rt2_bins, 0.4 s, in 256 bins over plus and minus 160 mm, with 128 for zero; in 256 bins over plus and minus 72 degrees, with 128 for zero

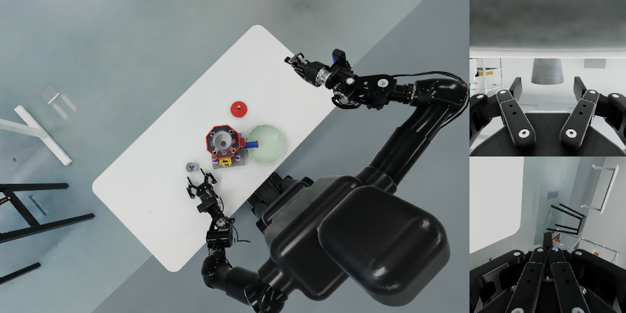R 469 -366 315, 87 0 -50, 50 17 85, 0. L 434 208 33, 95 -17 -26, 18 98 -1, 70. Camera 274 85 1173, 8 -6 -99, -69 -73 -1

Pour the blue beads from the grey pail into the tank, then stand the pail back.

0 128 128 128 128 128 128 255 142 126 125 128 128 128 47
